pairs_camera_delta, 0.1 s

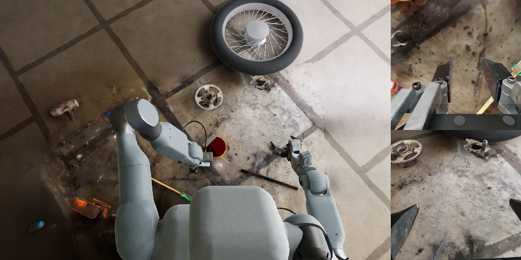R 407 41 1306, -21 -56 80, 96 -26 6, 101. L -12 188 1381, 2 30 95, 7 95 -30, 33. Camera 1498, -1 -31 -95

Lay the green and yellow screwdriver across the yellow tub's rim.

L: position x=-16 y=+30 z=+4 rotation rx=-0.5 ry=+1.2 rz=+5.3 grip=+1
